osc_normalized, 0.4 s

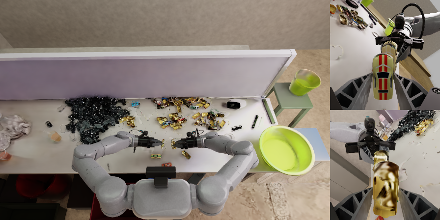R 364 -69 114, 0 97 -24, 70 -17 -69, 30. L 368 18 118, 1 -97 -24, -71 -18 69, 28. Camera -112 -24 1333, 52 1 -85, 0 -100 -1

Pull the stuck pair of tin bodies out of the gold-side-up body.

[0.038, -0.043, -0.064, -0.317, 0.004, 0.000, 1.00, 0.039, 0.097, -0.065, 0.316, -0.004, -0.005, 1.00]
